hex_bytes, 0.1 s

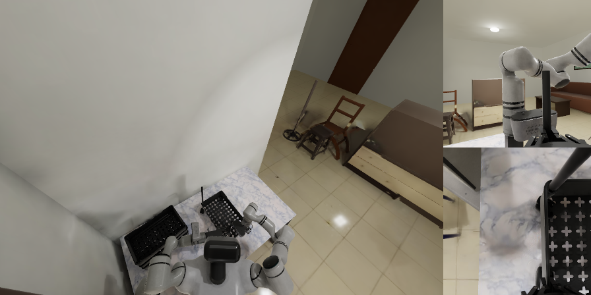R 193 1244 415, 0 100 0, -58 0 81, 7. L 69 1050 337, 98 0 20, 20 0 -98, 11. Camera 1340, 2 71 70, 100 -3 0

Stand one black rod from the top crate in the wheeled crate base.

800800800800800800FFF7D47FA7FC800800800FFF
